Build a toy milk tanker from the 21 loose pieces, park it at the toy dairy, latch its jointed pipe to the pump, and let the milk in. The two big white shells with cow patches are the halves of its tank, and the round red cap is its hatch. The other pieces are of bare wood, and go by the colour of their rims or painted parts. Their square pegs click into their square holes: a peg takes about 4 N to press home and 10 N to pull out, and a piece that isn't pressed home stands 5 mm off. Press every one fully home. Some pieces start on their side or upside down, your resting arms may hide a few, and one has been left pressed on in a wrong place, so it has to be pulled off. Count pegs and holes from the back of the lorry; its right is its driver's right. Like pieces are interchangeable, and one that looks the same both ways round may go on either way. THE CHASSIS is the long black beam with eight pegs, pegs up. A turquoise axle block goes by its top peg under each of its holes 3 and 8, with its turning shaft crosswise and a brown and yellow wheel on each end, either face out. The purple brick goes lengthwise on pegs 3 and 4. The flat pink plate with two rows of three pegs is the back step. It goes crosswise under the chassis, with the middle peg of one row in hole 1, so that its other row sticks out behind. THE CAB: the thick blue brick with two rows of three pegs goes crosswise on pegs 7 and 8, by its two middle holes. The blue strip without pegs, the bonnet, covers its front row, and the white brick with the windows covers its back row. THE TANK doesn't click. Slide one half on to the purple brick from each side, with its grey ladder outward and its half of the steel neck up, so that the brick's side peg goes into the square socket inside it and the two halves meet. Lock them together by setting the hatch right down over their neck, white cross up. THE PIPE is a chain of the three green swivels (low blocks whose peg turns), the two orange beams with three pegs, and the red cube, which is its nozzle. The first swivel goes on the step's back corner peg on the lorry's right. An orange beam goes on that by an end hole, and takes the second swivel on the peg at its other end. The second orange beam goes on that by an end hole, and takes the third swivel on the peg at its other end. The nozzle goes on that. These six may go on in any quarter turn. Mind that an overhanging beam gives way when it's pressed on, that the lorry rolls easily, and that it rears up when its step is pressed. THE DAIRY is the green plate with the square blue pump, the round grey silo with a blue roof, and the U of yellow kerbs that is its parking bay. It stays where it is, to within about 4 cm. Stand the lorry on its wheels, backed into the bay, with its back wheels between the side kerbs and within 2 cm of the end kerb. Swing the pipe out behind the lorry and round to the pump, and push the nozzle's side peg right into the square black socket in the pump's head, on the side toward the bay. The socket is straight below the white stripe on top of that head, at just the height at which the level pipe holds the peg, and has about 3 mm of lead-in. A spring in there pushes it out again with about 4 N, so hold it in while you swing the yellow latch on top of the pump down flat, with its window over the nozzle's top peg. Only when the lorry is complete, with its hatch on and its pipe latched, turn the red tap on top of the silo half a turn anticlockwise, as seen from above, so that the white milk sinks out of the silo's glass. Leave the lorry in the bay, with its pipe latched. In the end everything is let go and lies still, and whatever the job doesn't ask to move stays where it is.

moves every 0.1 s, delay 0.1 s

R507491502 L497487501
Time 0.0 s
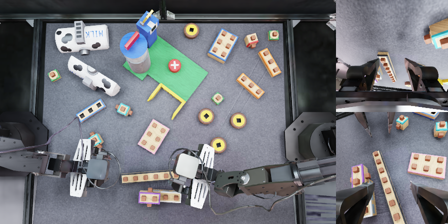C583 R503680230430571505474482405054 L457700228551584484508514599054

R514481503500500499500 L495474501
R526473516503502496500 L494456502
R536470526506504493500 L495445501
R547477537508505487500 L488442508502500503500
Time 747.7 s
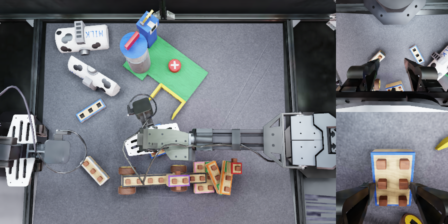C583 R490702250500600501406500465052 L422668245501600499499501600053

R499501498 L500502501
R498502497 L500502501
R498500497 L500502501
R498502498 L500502501
R498501498 L500502501
R498489498 L500503501
R498476498 L499502501
R498460499
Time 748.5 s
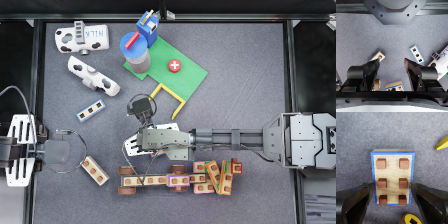C583 R490701250502600501406502465052 L422668245501600499499501600053

R496445498 L500503501
R495436498500500503500 L500503501
R496434499500500503500 L499503501
R497436499500500503500 L500502501
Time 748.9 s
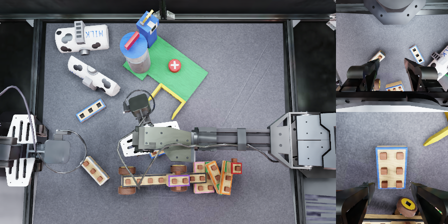C583 R490684251502600501406502465052 L422668245501600499499501600053

R497434498500500503500 L499502501
R506436495500489504500 L500502501
R514438490501477505500 L500502501
R527454484502461506500
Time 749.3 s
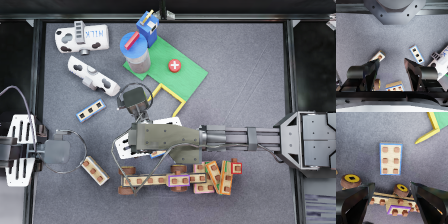C583 R492665250501600501411501454052 L422668245501600499499501600053

R536468479503449506500 L500502501
R542481477504444506500 L503494501500501501500
R544488478504444505500 L506485501501503501500
R545491481504444505500 L528492501501514501500
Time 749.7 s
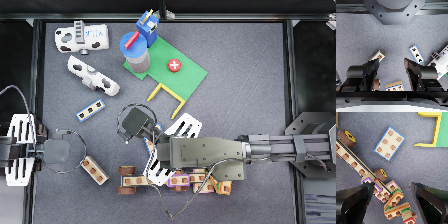C583 R506657244493600503460500408052 L422666245500600499501501600053

R546493481505444504500 L550503502501524500500
R547496483506444504500 L566515503501530500500
R547498481506444504500 L573518504501532499500
R547501484507444504500 L575521504500533499500
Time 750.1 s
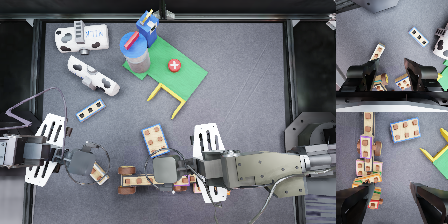C583 R524655238486599503531508405052 L441670246498600500537501593053

R546502484508444504500 L575523504500533499500
R547504484508444504500 L574525504500533499500
R547507487509445503500 L574526504501533499500
R545514487509447503500 L572527504501533498500
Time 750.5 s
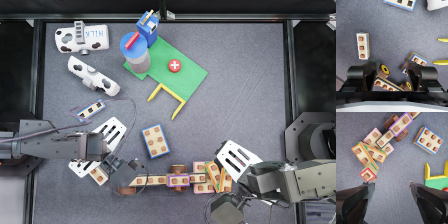C583 R541655234478598502585520451052 L466680248497600500573502568053

R543522488510449503500 L570528504500533498500
R526537491506467501500 L558531505500526498500
R512550494503485499500 L546533505500519498500
R502548497501495498500 L528529503500510498500
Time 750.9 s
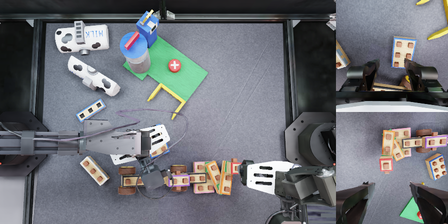C583 R552665232474596499596526495052 L485694249497600501592503538053

R498539497 L516522501499504498500
R498524498 L508509501
R499514498 L505499501
R500509499 L504495501
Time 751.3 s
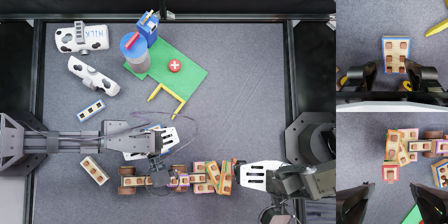C583 R551673232473596499596527497052 L488700249497600501594503535053

R501507498 L504496501
R502508500 L504495502
R501507499 L504497501
R501507499 L504495501
R500507499 L504497502
R501506499 L504496501
R501506499 L503497501
R501506499 L504496501
R501507499 L504495502
R500507499 L503496501
R500506498 L504495502
R501506499 L503497503
R501507499 L503496501
R500515498 L505494503
R499524498 L507492503
R499520498 L507493503
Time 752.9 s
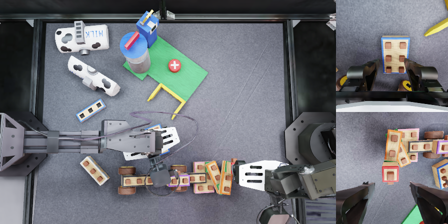C583 R551675231473596499596527498052 L489700249497600500594503535053

R499520499 L507491503
R498521499 L506491503
R499522499500501497500 L506490502
R499517499 L506491501
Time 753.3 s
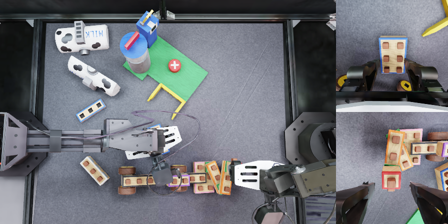C583 R550680231473596499596527499052 L490700250497600500594503535053

R500515499 L504492501
R500515499 L504492501
R500515500500502497500 L505491501
R499515500500502498500 L504493503
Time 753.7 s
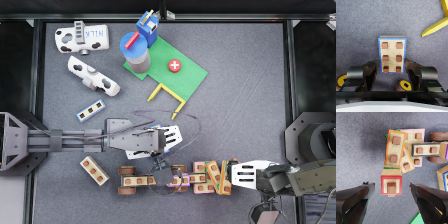C583 R549683231474596499596526499052 L490700250497600500594503535053

R499515500 L504494501
R501513500 L504492502
R502510499500501497500 L503492501
R502508500500501497500 L503493501
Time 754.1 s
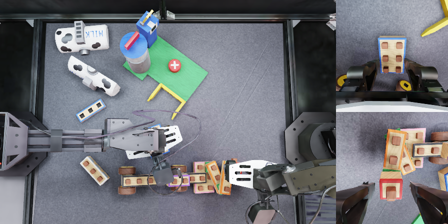C583 R548685231473596499596527498052 L490700250497600500594503535053

R501506500 L503493501
R503508500500501497500 L503492501
R502506500 L503492501
R502506499 L503492501
R502506499 L503493501
R502507499 L503493502
R503507499 L503493501
R503507499500501497500 L503493501
R503507499 L503493501
R502506499 L504492501
R502506499 L503492500
R502507499 L504492500
R502506498 L503493502
R502506499 L504492501
R502506499 L503493501
R502506499 L503493501
R503507499 L503492500
R502506499 L503492502
R502506499 L504491501
R502506499 L504492501
R502506499 L503494500
R502505498 L503492501
R502506499 L503493500
R502506499 L503492501
R502506499 L503493500
R502506499500501498460 L503496500
R502506499500501498460 L503499501
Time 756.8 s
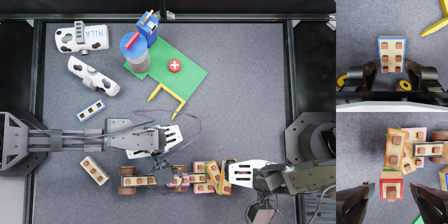C583 R548685231474596499596526498039 L491700250497600500594503535053

R503506499500501498460 L502502500
R502506499499501498469 L502505501
R503507499499501497469 L500508500
R502506498500501497469 L498507501
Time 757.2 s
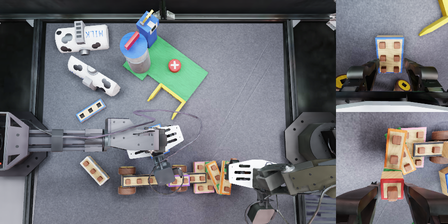C583 R548686231474596499596526498031 L492701250499600500594501535053

R502506498 L498504501
R502506498 L498504501
R502505498 L498504500
R502506499 L497504501
R502506499 L498503500
R501506499 L498503501
R502506498 L497505501
R502506499 L498504501
R501505498 L498503500
R502506498 L498504501
R501506499 L498504500
R502506499 L498503500
R502505498 L498504501
R501506498 L497504500
R502506499 L497504500
R501506498 L497504500
R501505499 L498504501
R502506499 L498505501
R502506499 L498505500500500500460
R501505498 L498504501500500500460
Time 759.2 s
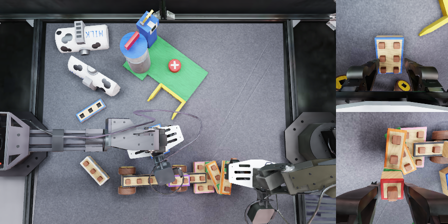C583 R548686231474597499596526498031 L492701250499600500594501535043

R501506499 L498504502501500500460
R501506499 L498503502501500500460
R501506499 L498502501500500500460
R502506498 L498503501
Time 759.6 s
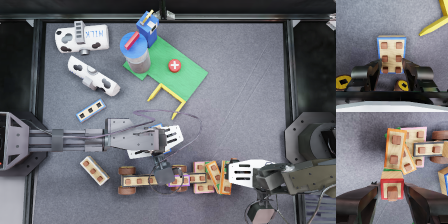C583 R548686231474597499596526498031 L492701250499600500594501535043

R502506498 L498504500
R502506499 L498504502
R502506498 L498503501
R501506499 L498504500
R501505499 L498504501
R501505498 L498503501
R501505498 L499502501
R501506498 L498503501
R501506499 L499503500
R501506498 L498504501
R502506498 L497505501
R501505499 L498503501
R503507499 L498503501
R502506499 L498504502
R502506498 L497505501
R501505499 L497503501
R502506499 L498504501
R502506498 L498503501
R501505498 L497504501
R501505498 L498504501
R501505498 L498503501
R501505499 L497504501
R501506499 L499503501
R501505499 L498503501
R501506498 L497504500
R502506498 L498504501
R502506498 L499503500
R502506499 L497504501
R502506499 L498504500
R502506498 L498504501
R501505498 L498503502
R502506499 L498502501
R502506498 L498504501
R501505498 L498504502
R501506499 L498502501
R501506499 L498503501
R499501499500501495490 L498500501
R497497498500501491490 L498496502
R494492497499501489490 L498494501
R492491498499501488490 L499489501
R492491498499501488490 L500488502501500500472
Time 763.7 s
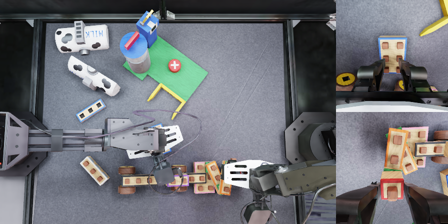C583 R547682231484599499599516498031 L491700250498600500594502535009

R491491498500501488490 L502486500501500499492
R492493498500501490490 L502488501
R494495498500501492490 L503489501
R495496498500501493490 L502490501
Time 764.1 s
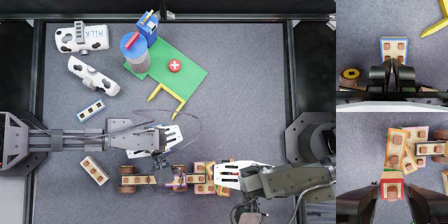C583 R545679231494600500600506497031 L490699251496600501594503535000

R495497498499501495490 L503490501
R497500498499500496490 L503490501500500497500
R497501498 L503489500500500497500
R499503498 L503490500500499497500
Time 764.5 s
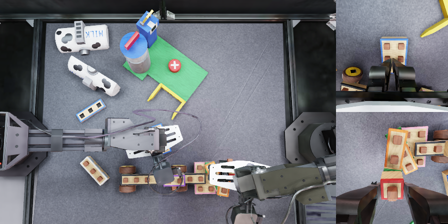C583 R544677231498600500600502498031 L490699251496600501594503535000

R499503497 L503490500
R500504497 L503490500
R499503498 L503490500
R499503498 L503490500
R499503498 L503490500
R499503497 L503490500
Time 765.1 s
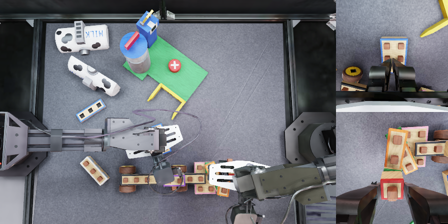C583 R544677231498600500600502498031 L490699251497600501594503535000

R499503497 L502492500
R499503498 L502492501
R499503497 L502493500
R498503498 L502494500
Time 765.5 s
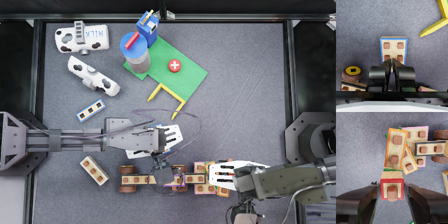C583 R544677231498600500600502498031 L491698251497600501594502535000

R499503497 L501496500
R499503497 L501496501
R499503497 L501495500
R499503498 L501496500
R499503498 L502495500
R499503498 L501496500
R500503498 L501496500
R499503498 L501495499
R499502498 L501496500
R499503498 L501496501
R499503497 L500497500
R499503497 L501497500
R499503498 L501498500
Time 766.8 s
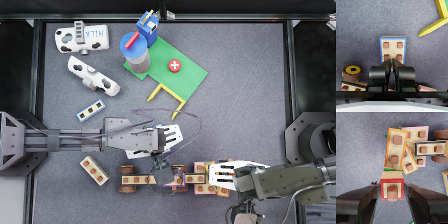C583 R544677231498600500600502498031 L491697251499600501594501535000

R499503498 L501498500
R499503497 L501498500
R499503498 L501498500
R499503497 L501498500
R499503497
R499503498 L501497500
R499503497
R500503498
R499503498
R498503497
R499503498
R500503498
R499503497
R499503498
R500503497 L500500500500500500540
R498503498 L501500500500501500540
R499503497 L500500500500501500540
R499503498 L500501500500501500524
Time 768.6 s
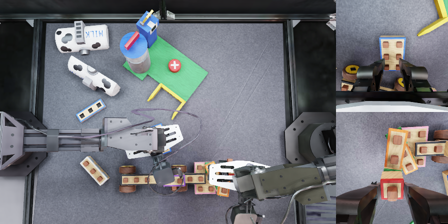C583 R544677231498600500600502498031 L491697251499600501594501535043

R499503497 L500501500500500500511
R500503498 L500500500
R499503498
R499503498
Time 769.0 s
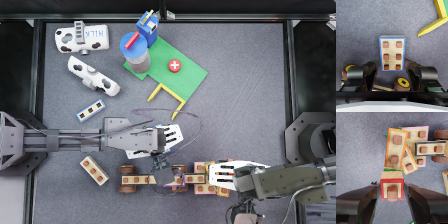C583 R544677231498600500600502498031 L491697251499600501594500535053

R499503498 L499502500
R499503498
R499503497
R499503497
R499503497
R499503497 L499503500
R499503498 L499505499
R499503498 L499508499
R499503498 L497510499
R498503497 L495509500
R500503497 L495509499
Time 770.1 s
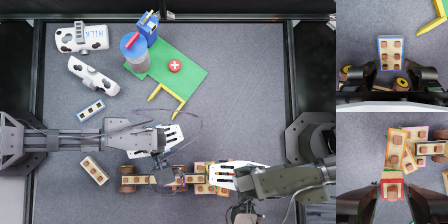C583 R544677231498600500600502498031 L492697251501600501594499535053

R499503498 L495507500
R498503498 L495507500
R500503497 L495508500
R499503498 L496507500
R498503498 L496506500
R500503498 L496507500
R499503498 L496507500
R499503497 L495507500
R498503497 L496507500
R499503497 L496507500
R499503498 L496507500
R499503498 L496507500
R499503497 L495507500
R499503498 L496506500
R499503498 L496509500
R499503497 L495514500
R499503498 L495513500
R499503497 L494515500
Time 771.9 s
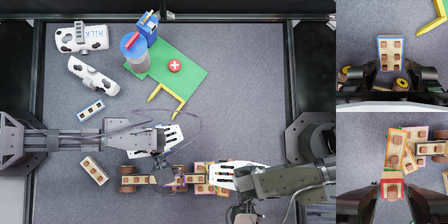C583 R544677232498600500600502498031 L492698251502600501594498535053

R499503497 L493518500500500504500
R499503497 L494518500499500503500
R499503498 L494519499499500503500
R499503498 L494519501500500503500
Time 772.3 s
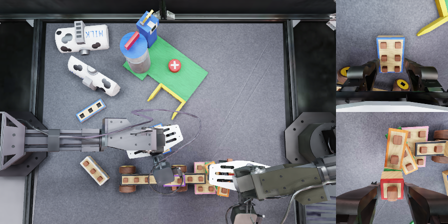C583 R544677232498600500600502498031 L492700251502600501594498535053

R499503498 L493518500500500504500
R499503498 L493515500500500504500
R500503498 L494512500500500503500
R498503497 L494511500500501503500
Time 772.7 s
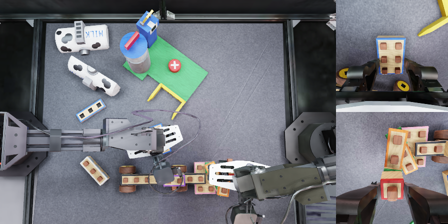C583 R544677232498600500600502498031 L492701251502600501593498535053

R500503497 L494511500500500504500
R499503498 L494511500500501504500
R499503498 L495511500500500503500
R499503497 L495510500500500503500
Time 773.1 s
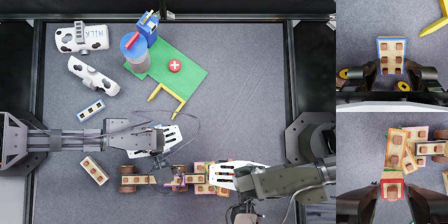C583 R544677232498600500600502498031 L492702251502600501594498535053

R499503497 L496509500
R499503497 L495510500500500503500
R499503498 L496509501
R499503498 L495510500500500503500
R500503497 L496509500
R499503498 L495510500500501503500
R500504498 L495511500500500503500
R499503498 L495510500500500503500
R499503497 L496510500
R499503497 L495511500
R499503498 L495513500
R499503497 L495514500500501503500
R499503497 L495513501500500503500
R499503498 L493513500500500504500
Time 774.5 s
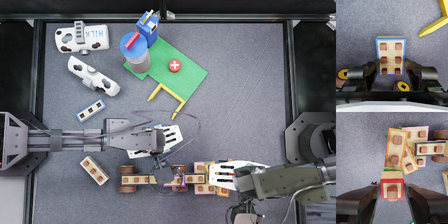C583 R544677231498600500600502498031 L492702251502600501594498535053

R499503497 L493512500500500504500
R499503498 L494511499500500503500
R499503497 L494511500500500503500
R500504498 L494511499500501503500
R500503498 L494511501500500503500
R499503498 L494511500500500503500
R499503497 L494510500500500504500
R499503497 L494511501500500504500
R499503498 L495510500500500503500
R499503497 L496509500
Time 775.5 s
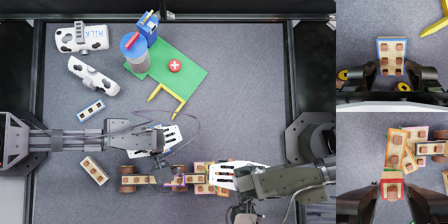C583 R544677232498600500600502498031 L492703251501600501594499535053

R499503498 L495510500
R499503498 L495510500
R499503497 L495508500
R500503498 L495508500
R499503497 L496509500
R499503497 L494510500500500503500
R499503497 L494510499500500503500
R499503497 L495509499500500503500
R499503497 L495509501
R499503498 L495509500500500503500
R499503497 L495509500500500503460
R499503498 L495510500500500503460
R499503497 L495510500500500503460
